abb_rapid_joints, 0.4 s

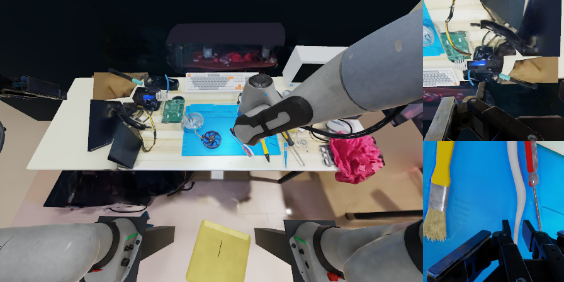R joints 22 18 6 -137 -6 156 10, 441 -128 25, 1 0 -100, -39 92 0, 21. L joints 4 -64 8 -159 3 126 9, 349 431 399, 49 0 -87, 1 100 1, 88. Camera 73 2 704, 44 2 -90, 2 -100 -2
T_ROB_R: MoveAbsJ [22.0,18.4,6.2,-136.9,-5.5,156.2,10.0], vmax, fine, tool0;
T_ROB_R: g_MoveTo 21.4;
T_ROB_L: MoveAbsJ [4.1,-63.5,7.6,-159.2,2.6,125.9,9.1], vmax, fine, tool0;
T_ROB_L: g_MoveTo 88.0;

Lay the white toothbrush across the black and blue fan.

T_ROB_R: MoveAbsJ [21.8,19.1,6.2,-136.1,-5.5,156.0,9.4], vmax, fine, tool0;
T_ROB_R: g_MoveTo 21.5;
